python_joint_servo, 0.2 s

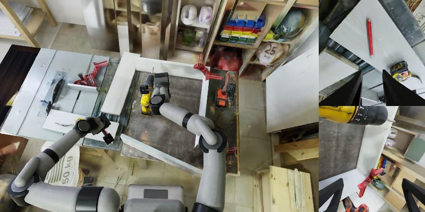R joints -91 11 -88 -75 17 53 -22, 614 -28 260, 74 -13 -66, 67 17 72, 85. L joints -57 77 -67 -113 -40 -14 -60, 416 306 120, 23 17 -96, -62 79 -1, 28. Camera 43 -3 1172, 43 0 -90, 2 -100 2
right.servo_j([-1.581, 0.195, -1.538, -1.307, 0.290, 0.924, -0.379])
right.gripper.move(0.085)
left.servo_j([-1.000, 1.352, -1.162, -1.978, -0.698, -0.251, -1.039])
left.gripper.move(0.028)

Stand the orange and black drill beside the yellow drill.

right.servo_j([-1.503, 0.165, -1.458, -1.272, 0.345, 1.071, -0.263])
right.gripper.move(0.086)
left.gripper.move(0.029)
